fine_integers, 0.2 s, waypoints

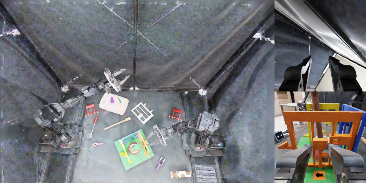R -24 -97 124, -44 89 -9, 90 44 1, 27. L 326 52 430, 30 -85 43, 52 52 68, 37. Camera -197 -1 1249, 44 -2 -90, 2 -100 3
-2405,-9721,12387,-9088,-14790,-8396,2745,32597,5177,43014,9801,5731,-3398,3663

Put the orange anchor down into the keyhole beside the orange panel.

-2577,-9975,12145,-9187,-14771,-8294,0,32597,5177,43014,9801,5723,-3414,3726
